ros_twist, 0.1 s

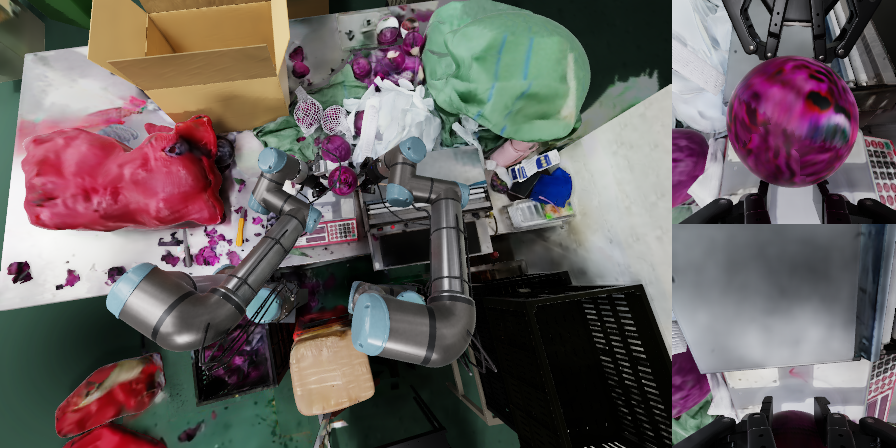R 455 -74 217, 2 45 -89, -100 -4 -4, 40. L 446 44 217, 10 -48 -87, -99 -11 -5, 40. Camera 72 -4 1198, 22 1 -98, 2 -100 -1

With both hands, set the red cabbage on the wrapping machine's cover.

right_twist: {linear: {x: 0.000, y: -0.049, z: 0.015}, angular: {x: 0.01, y: -0.01, z: -0.17}}
right_gripper: {position: 0.040}
left_twist: {linear: {x: 0.022, y: -0.048, z: 0.017}, angular: {x: -0.03, y: 0.00, z: -0.16}}
left_gripper: {position: 0.040}
